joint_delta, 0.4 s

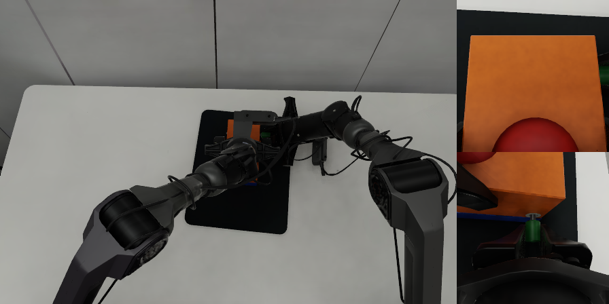R joints 11 137 -90 58 38 56, 481 -84 31, 25 59 -77, 96 -6 27, 15. L joints -47 132 -93 42 35 -74, 433 -18 71, 58 -4 -81, -5 -100 2, 77. Camera -11 13 952, 44 0 -90, 1 -100 0

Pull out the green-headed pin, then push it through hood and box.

R505502497500498506485 L500500500500500500485
